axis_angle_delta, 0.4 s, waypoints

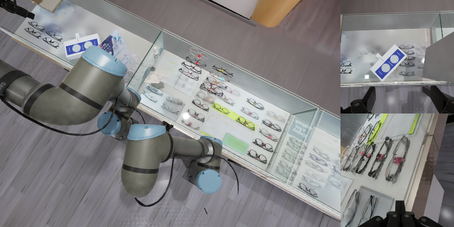R 168 14 46, 64 -41 -65, -76 -34 -55, 2. L 232 710 656, 34 0 -94, 0 -100 0, 88. Camera 82 -25 1207, 14 8 -99, 49 -87 0

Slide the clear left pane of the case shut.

right position: -0.1 -11.2 0.0; rotation: -0.39 0.72 -0.58 0.2; gripper: 0.1
left position: 0.0 0.0 0.0; rotation: -0.50 0.66 -0.56 0.1
